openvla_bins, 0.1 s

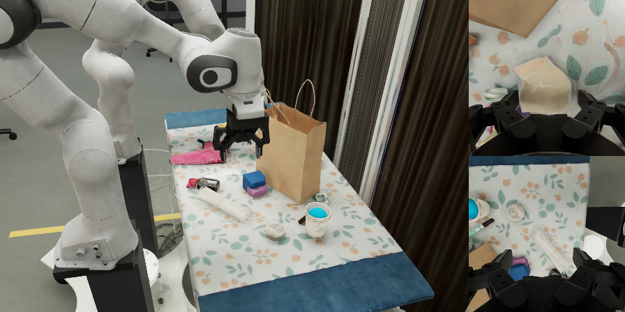R 18 4 1016, 0 84 55, -97 13 -20, 85. L 108 -59 1486, 18 86 48, -98 13 14, 85. Camera 818, 0 -84 -55

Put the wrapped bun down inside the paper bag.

128 128 128 128 128 128 255 128 130 129 128 128 128 255
